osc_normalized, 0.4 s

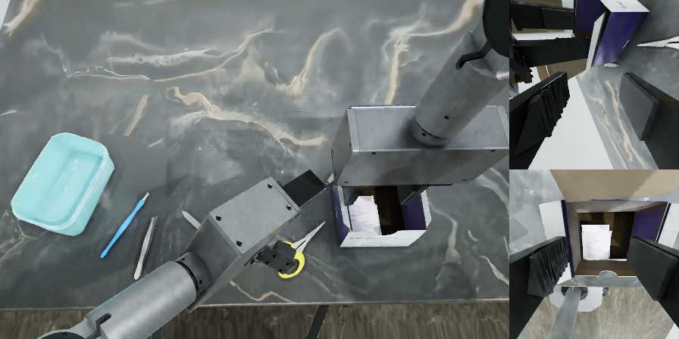R 466 -192 94, 3 0 -100, 1 -100 0, 61. L 451 -89 109, 60 -65 -47, -23 42 -88, 52. Camera 280 -37 554, 43 0 -90, -1 -100 0

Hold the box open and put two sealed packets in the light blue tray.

[-0.012, -0.033, 0.041, 0.000, -0.016, 0.000, 0.34, -0.260, -0.172, -0.039, 0.073, -0.172, -0.305, -0.28]
